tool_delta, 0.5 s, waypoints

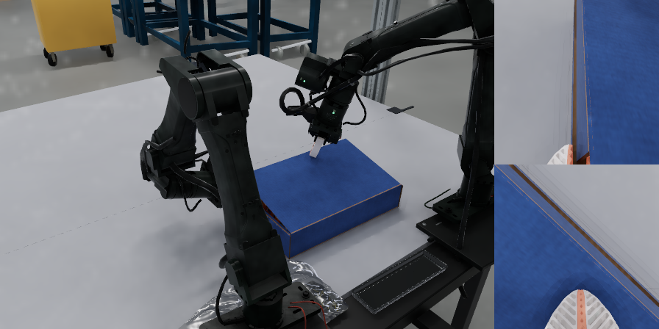R 155 514 919, -28 96 5, 22 1 97, 0. L -11 553 843, 80 32 50, 54 -5 -84, 8. Camera 625, 0 51 86, 100 0 0

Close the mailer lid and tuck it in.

R494503521497495500500 L501499469512487494497
